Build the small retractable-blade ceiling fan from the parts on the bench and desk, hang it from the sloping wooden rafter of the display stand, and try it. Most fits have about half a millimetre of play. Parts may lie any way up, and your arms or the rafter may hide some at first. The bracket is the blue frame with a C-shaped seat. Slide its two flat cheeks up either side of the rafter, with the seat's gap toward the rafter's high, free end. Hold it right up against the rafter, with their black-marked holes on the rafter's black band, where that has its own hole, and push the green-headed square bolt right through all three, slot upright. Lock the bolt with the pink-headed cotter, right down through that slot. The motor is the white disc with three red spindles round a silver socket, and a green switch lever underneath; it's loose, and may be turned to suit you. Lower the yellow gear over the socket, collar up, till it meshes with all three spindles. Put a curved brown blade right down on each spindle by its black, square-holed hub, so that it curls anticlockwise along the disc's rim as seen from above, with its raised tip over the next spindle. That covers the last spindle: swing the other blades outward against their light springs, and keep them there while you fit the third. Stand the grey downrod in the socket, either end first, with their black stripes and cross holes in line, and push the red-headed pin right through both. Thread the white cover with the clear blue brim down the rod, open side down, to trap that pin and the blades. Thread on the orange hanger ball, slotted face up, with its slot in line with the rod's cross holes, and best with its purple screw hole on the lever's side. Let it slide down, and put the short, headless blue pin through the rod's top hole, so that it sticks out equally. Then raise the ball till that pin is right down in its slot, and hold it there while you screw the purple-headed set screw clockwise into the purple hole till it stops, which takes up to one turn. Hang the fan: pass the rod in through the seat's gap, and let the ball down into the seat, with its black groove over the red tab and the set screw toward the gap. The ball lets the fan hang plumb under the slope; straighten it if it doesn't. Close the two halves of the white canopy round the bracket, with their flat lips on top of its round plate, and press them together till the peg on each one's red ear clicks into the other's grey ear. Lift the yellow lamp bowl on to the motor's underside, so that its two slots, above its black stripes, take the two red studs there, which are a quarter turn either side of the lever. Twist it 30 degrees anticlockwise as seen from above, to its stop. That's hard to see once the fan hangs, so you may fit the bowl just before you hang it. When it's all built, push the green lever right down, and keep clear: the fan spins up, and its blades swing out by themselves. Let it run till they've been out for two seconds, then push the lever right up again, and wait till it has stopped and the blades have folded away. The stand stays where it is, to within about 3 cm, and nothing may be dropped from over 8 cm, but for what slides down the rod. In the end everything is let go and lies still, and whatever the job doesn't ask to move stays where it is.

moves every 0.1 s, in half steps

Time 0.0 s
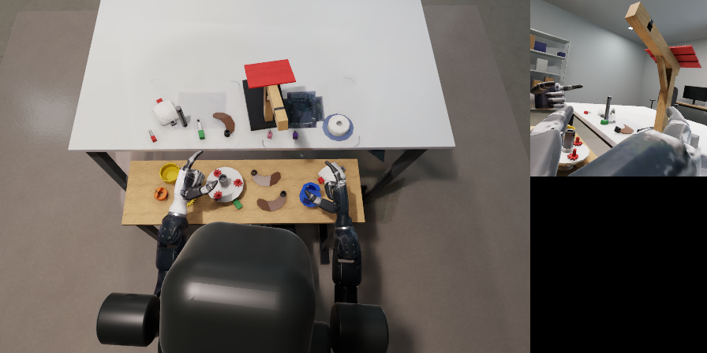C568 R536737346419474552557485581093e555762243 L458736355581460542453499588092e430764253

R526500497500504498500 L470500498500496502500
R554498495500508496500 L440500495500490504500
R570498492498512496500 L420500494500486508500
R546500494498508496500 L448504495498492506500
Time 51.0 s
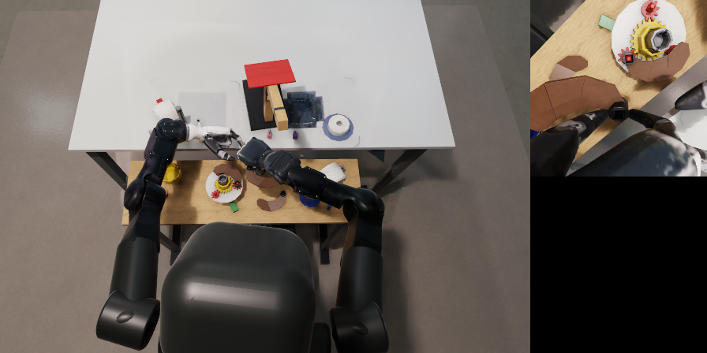C568 R488754362496600506425493566018e563719317 L480748370572527436559523577037e421720323

L519518483498506506500
L515512487
L515510489498504502500
L513514487
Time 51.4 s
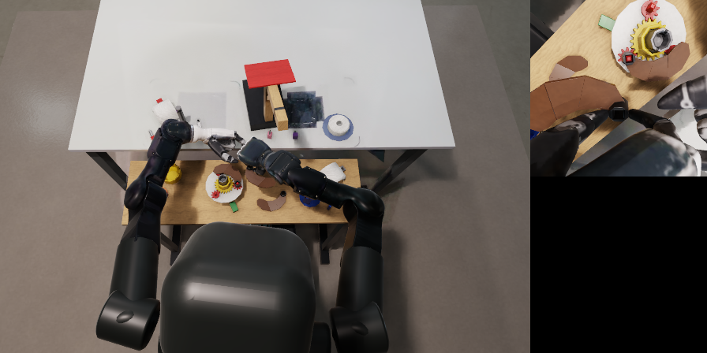C568 R488754362496600506425493566018e563719317 L482749369570528435560524576037e421720323

L515512487
L515510487
L513512487498504502500e498496502
L508512492e498492504
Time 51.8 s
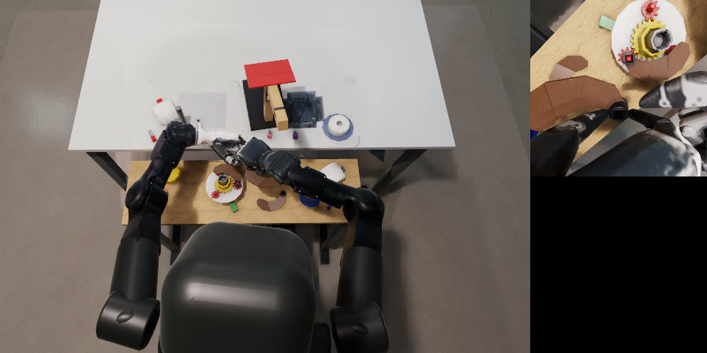C568 R488754362496600506425493566018e563719317 L485751366569527433562526574037e421721323

L500512496
hold
hold
hold
L502500498498498502500
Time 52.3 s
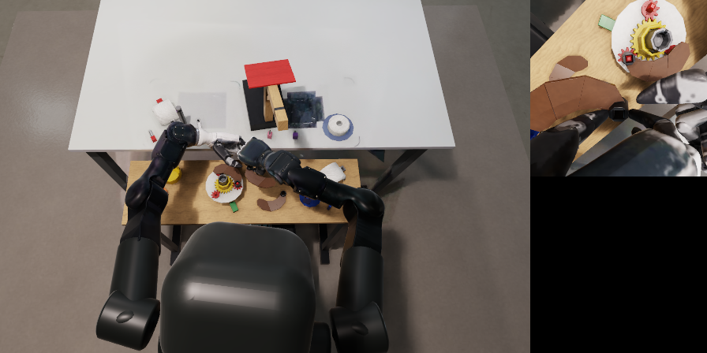C568 R488754362496600506425493566018e563719317 L485751366569528433562527574037e421720323

L506500494496498504500
L507504488
L507512486
L501514488
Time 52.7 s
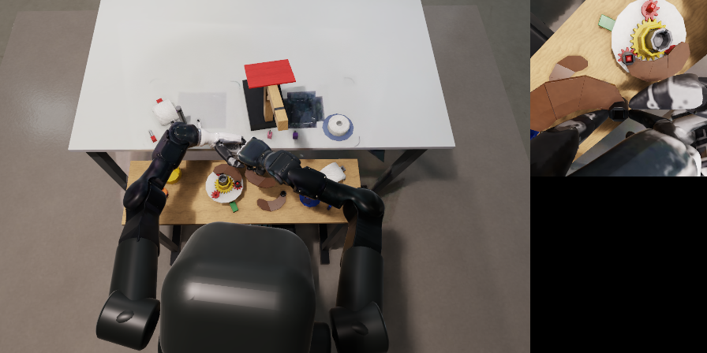C568 R488754362496600506425493566018e563719317 L487751365569528433561527574037e420721323

L503512490
L505510490e488498499
L509510485e486496499
L505512486
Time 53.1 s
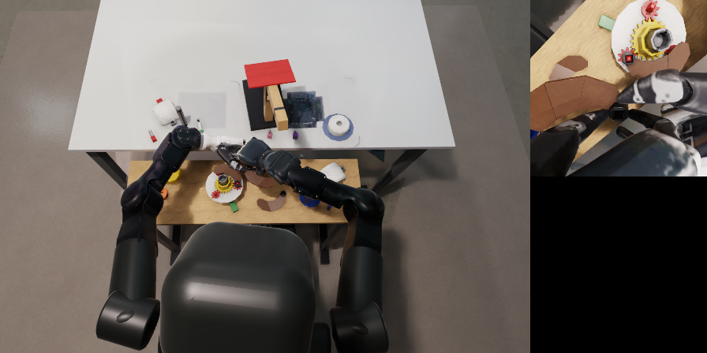C568 R488754362496600506425493566018e563719317 L488752363569529433561528574037e418721322

L502506492
L500504496
L498504496
L500504498
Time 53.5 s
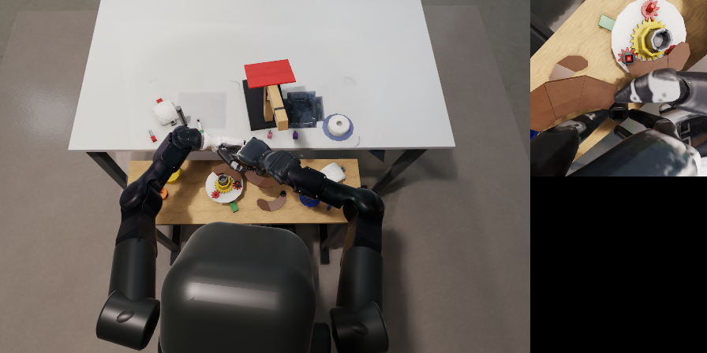C568 R488754362496600506425493566018e563719317 L488752363568529433561528574037e418721322

L500504498
L500504498
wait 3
L502500498
L502500496
hold
hold
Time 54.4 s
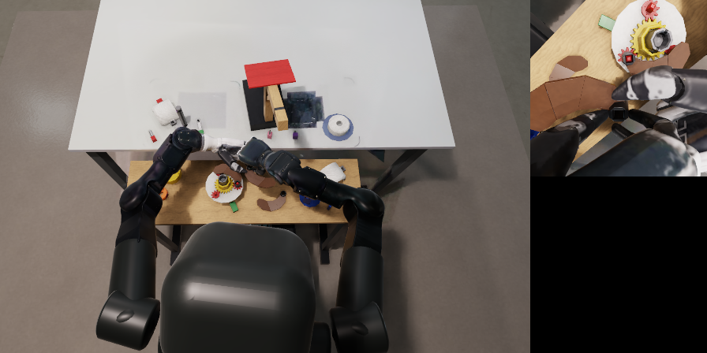C568 R488754362496600506425493566018e563719317 L489753362568529433561528574037e418722321

hold
hold
L498500502500500500465
L500500502500500500465
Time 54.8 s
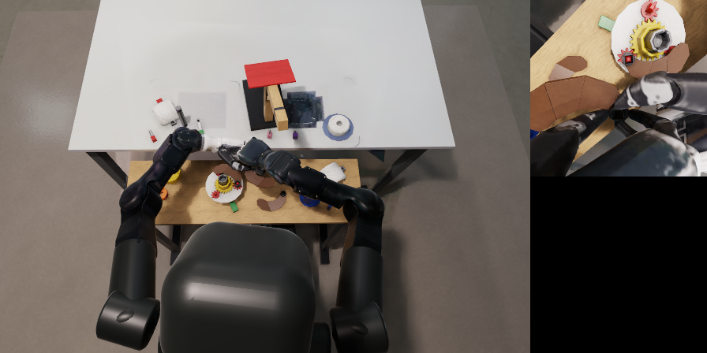C568 R488754362496600506425493566018e563719317 L489753362569529433561528574019e418722321

L500498500500500500487
L500498500500500500487
L500498500500500500487
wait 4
R500500502500500500517
R500500500500500500517
R502500500500500500512
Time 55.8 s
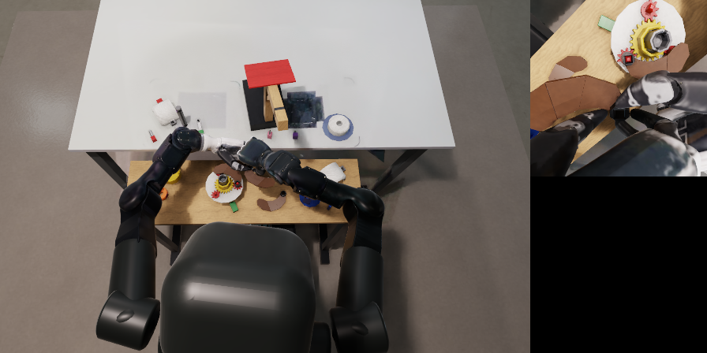C568 R488754362496600506425493566023e563719317 L488753362569529433561529574018e417722321

hold
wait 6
R500488500
R500478500
R500470498
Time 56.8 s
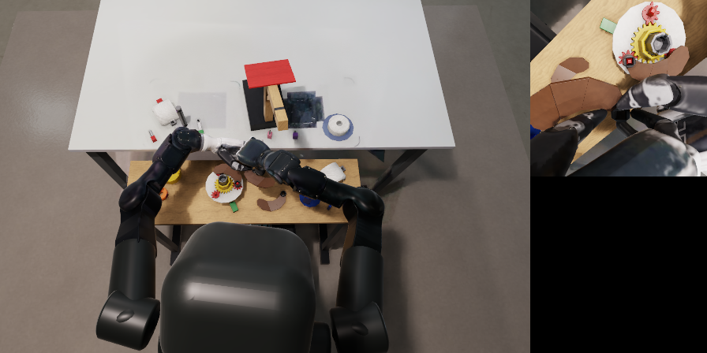C568 R488752361496600506424493565024e563718318 L488753362569529433561529574018e417722321

R500464500e490510499
R502464502e488514497
R496472496
R493492490
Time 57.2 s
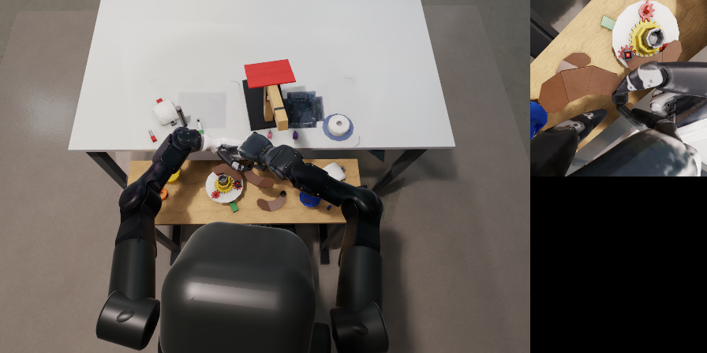C568 R489746362496600507425493566024e562718318 L488753362569529433561529574018e417722321

R496496496
hold
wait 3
L472496492504488500490
L443492485506474500490
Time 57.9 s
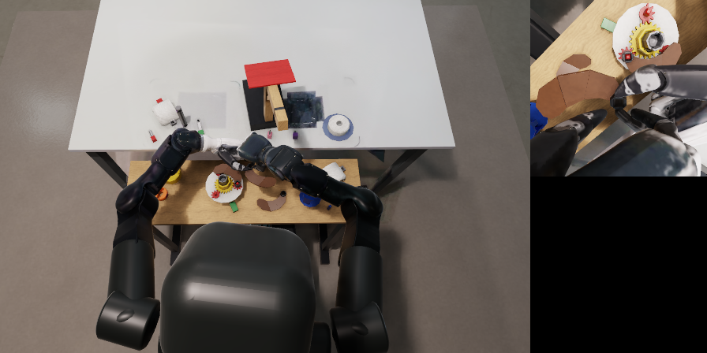C568 R489746361496600506425493566024e562719318 L488751361572529437557526578018e413723319

L431500484504476500490
L421506480504472502490
L421498480506464500490
L421494474508460500490
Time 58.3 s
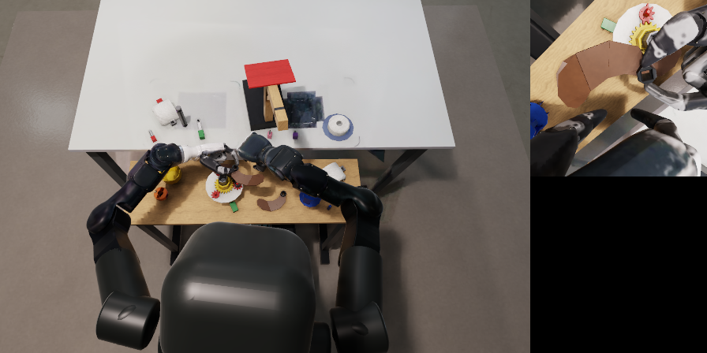C568 R489746361496600506425493566024e562719318 L475748360584531456539521590018e395727307

L421502474508458502490
L432506472506462502490e418500418
L440508471506462500490e428492424
L445516475506462504490
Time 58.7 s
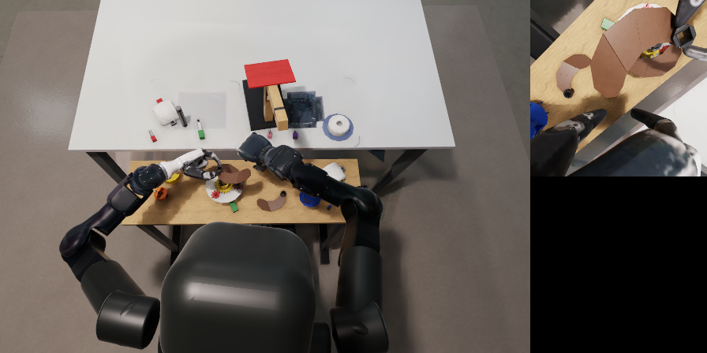C568 R489746361496600506425493566024e562719318 L464747357593532484512514598018e382728293

L452518472506462504490
L465520474506462500490
L473522473506464500490
L481532473504464502490e480500463
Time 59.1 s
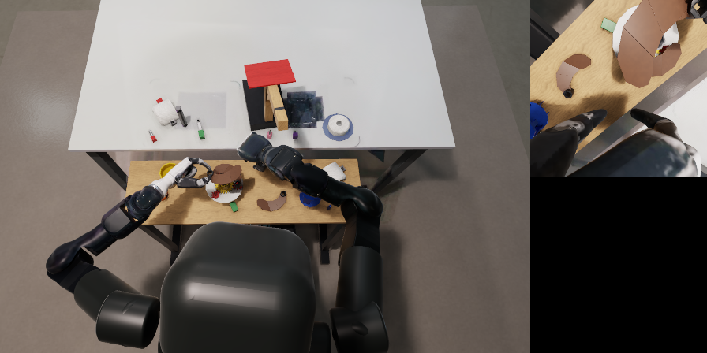C568 R489746361496600506425493566024e562719318 L457748355594532512484508598018e376729283

L489534475506464502490
L501538474506466500490
L509540476506464498490
L519548477506464498490
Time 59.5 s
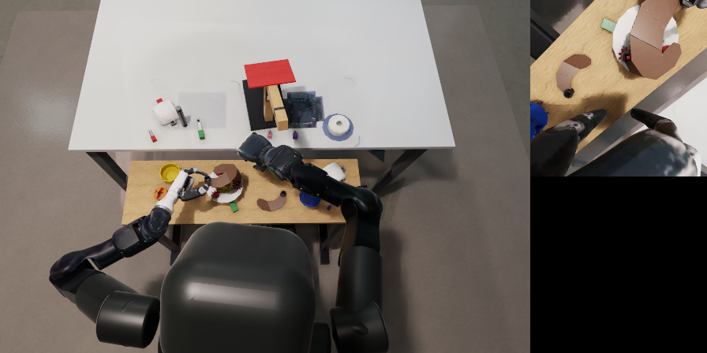C568 R489746361496600506425493566024e562719318 L455755353586531540458501591018e378734278

L525552481506464498490
L531552484506470496490
L533548484504478496490
L525540489502480496490
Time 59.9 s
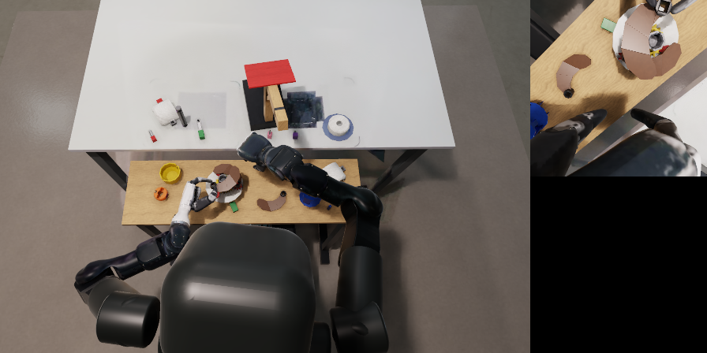C568 R489746361496600506425493566024e562719318 L458762351577528558441497580018e388745274

L520532493502484496490e543534486
L516520493500492496490e526518493
L510514495
L502512500
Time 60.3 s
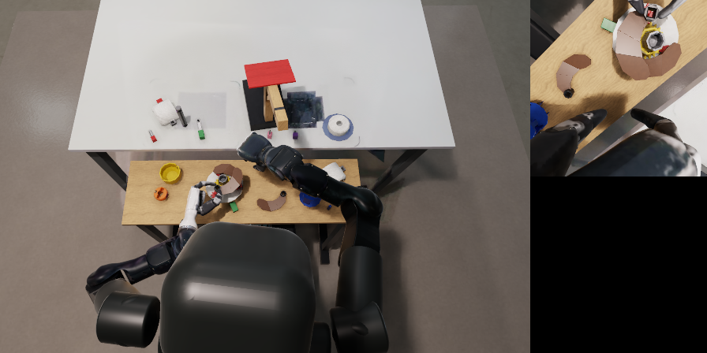C568 R489746361496600506425493566024e562719318 L461766350574526562436498577018e393749273

L502516500
L502518498500498500490
L504518498e515514483
L504518498e515514483
